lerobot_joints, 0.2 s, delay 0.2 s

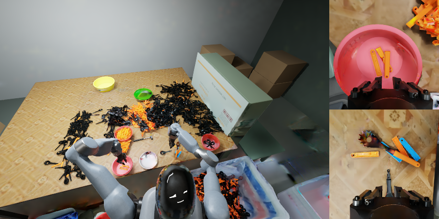R joints 6 81 -37 54 155 21 87, 581 -6 85, -2 9 -100, -95 -31 -1, 24. L joints -66 -42 147 -92 147 16 -36, 385 389 77, -6 -19 -98, 94 -34 0, 23. Camera -109 45 1310, 70 2 -71, 7 -100 3
{"right_j1.pos": 6.1, "right_j2.pos": 81.1, "right_j3.pos": -37.1, "right_j4.pos": 54.3, "right_j5.pos": 154.9, "right_j6.pos": 21.5, "right_j7.pos": 87.1, "right_grip.pos": 23, "left_j1.pos": -66.1, "left_j2.pos": -42.3, "left_j3.pos": 147.0, "left_j4.pos": -92.2, "left_j5.pos": 146.6, "left_j6.pos": 16.3, "left_j7.pos": -36.4, "left_grip.pos": 22}

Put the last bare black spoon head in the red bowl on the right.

{"right_j1.pos": 5.6, "right_j2.pos": 81.1, "right_j3.pos": -36.3, "right_j4.pos": 54.7, "right_j5.pos": 156.4, "right_j6.pos": 19.3, "right_j7.pos": 87.3, "right_grip.pos": 23, "left_j1.pos": -66.1, "left_j2.pos": -42.3, "left_j3.pos": 147.0, "left_j4.pos": -92.2, "left_j5.pos": 146.6, "left_j6.pos": 16.3, "left_j7.pos": -36.4, "left_grip.pos": 23}
